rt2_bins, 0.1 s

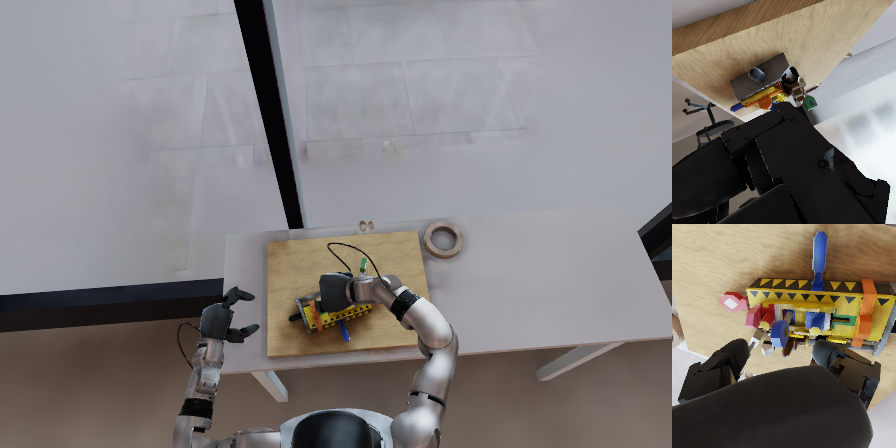R 341 -25 137, 31 -19 -93, -23 93 -27, 59, tips -14 40 129, -16 109 126, -47 34 57. L 308 190 153, 28 -88 -39, 90 11 42, 54, tips 30 44 122, 32 108 127, 51 33 44. Camera -41 -21 1173, 49 0 -87, -3 -100 -2

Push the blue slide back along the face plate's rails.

0 127 129 124 122 128 125 66 128 128 128 128 128 128 128 128 128 128 128 128 128 128 128 93 128 128 128 128 128 128 128 128 128
